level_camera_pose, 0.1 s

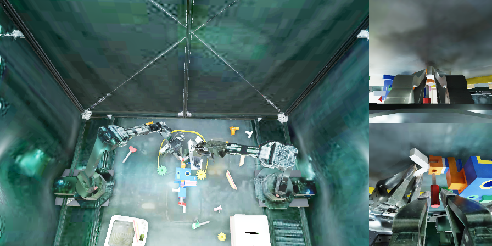R 21 1155 361, -50 87 -4, 10 1 -99, 11. L -1 1212 391, 50 60 -62, 77 1 63, 10. Camera 1231, 2 90 44, 100 -2 0
R505789340450587496510501401011 L500803348550560438577501563010

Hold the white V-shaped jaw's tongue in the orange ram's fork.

R506791340451587496511501401000 L500803348550560438577501563000
